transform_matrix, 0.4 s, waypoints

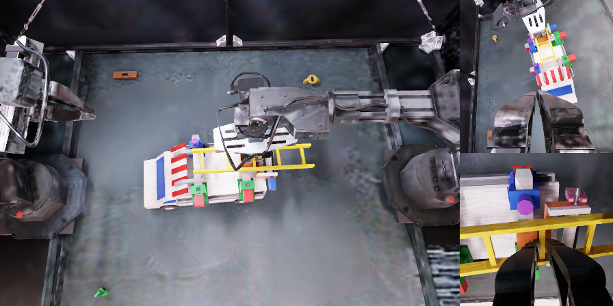R 34 -34 162, 3 -5 -100, 5 -100 5, 5. L 47 233 362, 5 -71 -70, -96 15 -22, 0. Camera -188 29 822, 34 -2 -94, -3 -100 1
right matrix: 0.998 0.051 0.030 0.034 0.052 -0.997 -0.049 -0.034 0.028 0.050 -0.998 0.162; gripper: 0.005
left matrix: -0.261 -0.964 0.053 0.047 -0.689 0.148 -0.710 0.233 0.676 -0.222 -0.702 0.362; gripper: 0.000

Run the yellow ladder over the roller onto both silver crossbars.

right matrix: 0.998 0.053 0.034 0.030 0.055 -0.997 -0.048 -0.019 0.031 0.049 -0.998 0.162; gripper: 0.000
left matrix: -0.261 -0.964 0.053 0.048 -0.689 0.147 -0.710 0.233 0.676 -0.222 -0.702 0.362
